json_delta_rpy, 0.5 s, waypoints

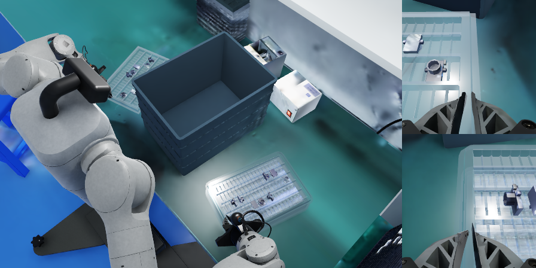R 219 -342 77, 20 68 -71, 96 -29 0, 9. L 224 350 48, 24 -66 -71, -94 -34 0, 10. Camera -59 -522 1135, 35 38 -86, 75 -67 0

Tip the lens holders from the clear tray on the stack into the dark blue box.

{"right": {"position": {"x": 14.6, "y": 11.9, "z": 19.4}, "rotation": {"roll": -0.9, "pitch": -0.7, "yaw": -6.3}, "grip": 0.00}, "left": {"position": {"x": 0.6, "y": -0.4, "z": 1.5}, "rotation": {"roll": -0.4, "pitch": -0.3, "yaw": 0.2}, "grip": 0.00}}
